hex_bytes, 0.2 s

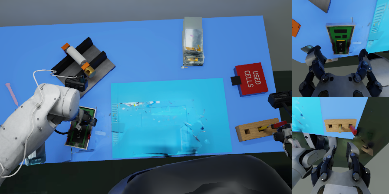R 414 844 99, -2 100 9, 98 0 20, 36. L -232 936 161, 0 100 -3, 98 0 -20, 106. Camera 1005, 0 97 25, 100 0 0

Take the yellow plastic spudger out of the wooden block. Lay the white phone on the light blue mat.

800800800800800800B5B8028007FB800800800208
